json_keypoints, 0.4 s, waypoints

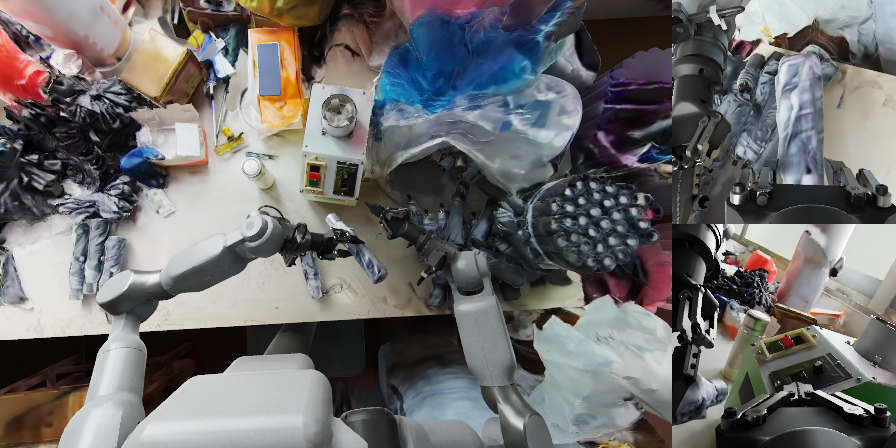R 441 -261 219, 60 76 -24, 77 -47 43, 0. L 322 -233 174, -16 -81 -57, -64 52 -56, 47. Camera 337 -177 1082, 6 0 -100, -5 -100 0
{"right": {"points": [369.3, -352.1, 248.4, 433.8, -255.9, 215.1, 449.2, -265.4, 223.6]}, "left": {"points": [341.3, -135.7, 242.2, 301.1, -215.4, 155.3, 343.9, -250.2, 193.1]}}

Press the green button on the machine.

{"right": {"points": [369.4, -352.0, 248.6, 433.9, -256.0, 215.3, 449.3, -265.4, 223.8]}, "left": {"points": [379.0, -97.4, 328.9, 373.1, -212.4, 293.3, 391.1, -214.9, 305.2]}}
